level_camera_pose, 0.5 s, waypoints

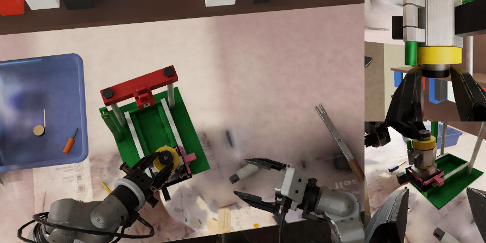R 118 770 109, -92 21 32, 33 0 94, 58. L -36 758 138, 55 49 68, -77 0 63, 27. Camera 899, 0 96 27, 100 0 0
R530693277408521532533500594058 L491690285555549568423500563027

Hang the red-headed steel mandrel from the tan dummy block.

R530693277408522532533500594060 L491690285555549568422500563040
